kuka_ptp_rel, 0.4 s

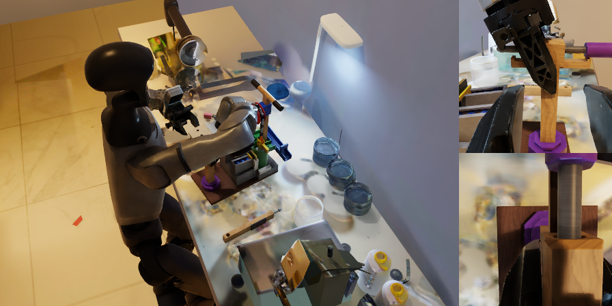R joints -117 -30 108 8 35 -43 73, 170 -10 113, -39 -9 -92, -22 98 0, 18. L joints 19 76 -20 -22 -60 -41 -51, 150 86 146, 22 -97 10, -98 -22 0, 36. Camera -43 -771 1028, 22 63 -75, 94 -33 0

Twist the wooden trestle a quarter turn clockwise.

R: PTP_REL {A1 -0.07, A2 -0.31, A3 0.08, A4 -0.38, A5 -0.08, A6 0.30, A7 -0.33}
R: GRIP(0.0)
L: GRIP(36.4)
